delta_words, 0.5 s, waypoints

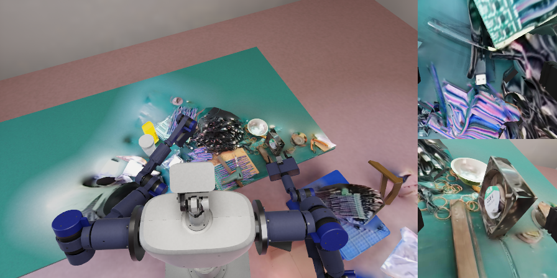R 348 1202 616, -6 37 93, 95 -25 16, 82. L -161 1281 764, 2 99 12, 64 -10 76, 82. Camera 1349, -2 85 52, 100 2 0

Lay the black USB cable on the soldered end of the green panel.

R left 2 up 1 L down 2 near 2 tipnear 4 ccw 4
